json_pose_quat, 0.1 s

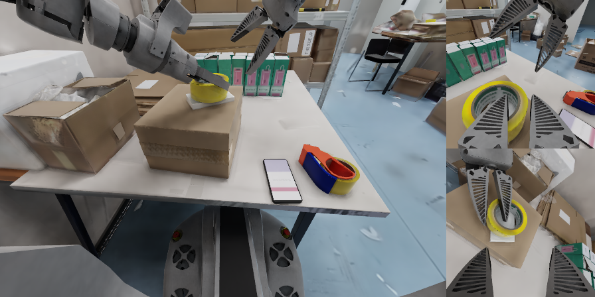R 343 -33 1046, 28 57 -77, 81 29 51, 119. L 273 36 989, 54 -64 -54, -76 -65 0, 46. Base. Camera -233 27 1162, 78 0 -63, -1 -100 -2
{"right": {"position": [0.343, -0.033, 1.046], "rotation": [0.032, -0.494, -0.802, -0.336], "gripper": 0.119}, "left": {"position": [0.273, 0.036, 0.989], "rotation": [0.200, 0.797, -0.370, 0.433], "gripper": 0.046}, "base": [0.000, 0.000, 0.000]}

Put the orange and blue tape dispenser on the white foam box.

{"right": {"position": [0.342, -0.033, 1.046], "gripper": 0.120}, "left": {"position": [0.272, 0.036, 0.990], "rotation": [0.201, 0.797, -0.370, 0.434], "gripper": 0.048}}
